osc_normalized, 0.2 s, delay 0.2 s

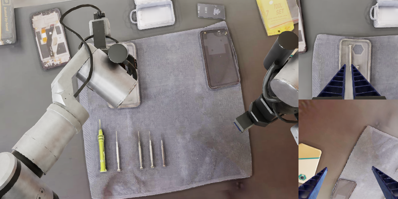R 338 -262 105, -13 1 -99, -40 91 6, 103. L 532 55 41, 42 -6 -90, 0 -100 6, 14. Camera 155 20 1117, 25 -4 -97, -15 -99 0

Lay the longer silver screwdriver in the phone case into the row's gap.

[0.000, 0.000, 0.000, 0.000, 0.000, 0.000, -0.99, 0.039, -0.023, -0.071, -0.003, 0.000, -0.001, 0.72]
